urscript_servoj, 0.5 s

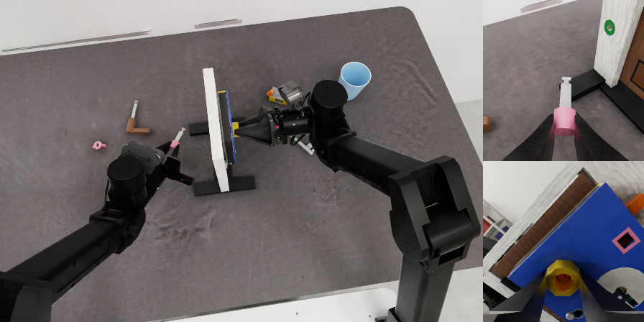R joints 13 125 75 49 -78 43, 434 -36 171, 0 100 -1, 70 -1 -71, 28. L joints -20 109 49 33 8 8, 460 121 67, 79 -42 -45, -49 -87 -6, 18. Camera 149 -6 747, 35 -4 -94, -14 -99 -1
servoj([0.2184, 2.1808, 1.3070, 0.8539, -1.3546, 0.7569]) # right
rq_move(174) # right
servoj([-0.3474, 1.9089, 0.8593, 0.5828, 0.1376, 0.1459]) # left
rq_move(203) # left

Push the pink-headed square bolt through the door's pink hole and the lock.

servoj([0.2274, 2.1706, 1.2857, 0.8719, -1.3421, 0.7534]) # right
rq_move(255) # right
servoj([-0.2368, 2.0092, 0.9644, 0.8579, 0.5865, 0.9186]) # left
rq_move(255) # left
